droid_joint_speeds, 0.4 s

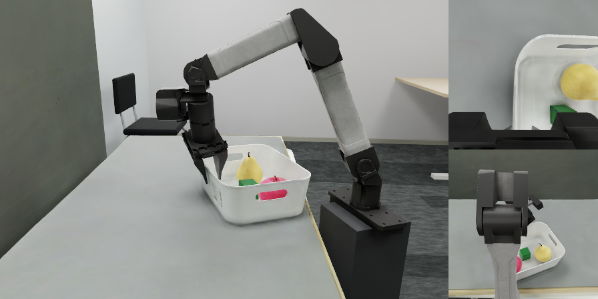R joints -21 114 89 -67 21 68, 150 318 67, 33 -16 -93, -1 -99 17, 30. Camera -662 550 393, 91 -29 -29, -31 -95 0

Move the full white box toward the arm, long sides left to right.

[0.00, 0.00, 0.00, -0.01, 0.00, 0.00, 0.52]
